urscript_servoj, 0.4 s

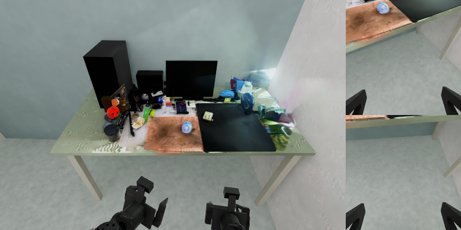R joints 25 -8 21 127 -22 -43 -41, 413 -125 99, 78 -11 -62, -13 -99 0, 90. L joints -25 20 -9 -133 7 43 13, 423 120 164, 75 -43 -50, -50 -87 0, 89. Torso joints -310. Base. Head 0 40. Camera 154 59 742, 77 -1 -64, 0 -100 0
servoj([0.4400, -0.1383, 0.3613, 2.2240, -0.3904, -0.7535, -0.7173]) # right
rq_move(1) # right
servoj([-0.4322, 0.3445, -0.1497, -2.3171, 0.1240, 0.7581, 0.2307]) # left
rq_move(2) # left
set_torso([-0.310])
set_base([0.000, 0.000, 0.0000])
set_head([0.0000, 0.6967])

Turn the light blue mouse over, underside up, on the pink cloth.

servoj([0.4392, -0.1383, 0.3613, 2.2240, -0.3904, -0.7535, -0.7173]) # right
rq_move(2) # right
set_base([0.020, 0.004, 0.0000])
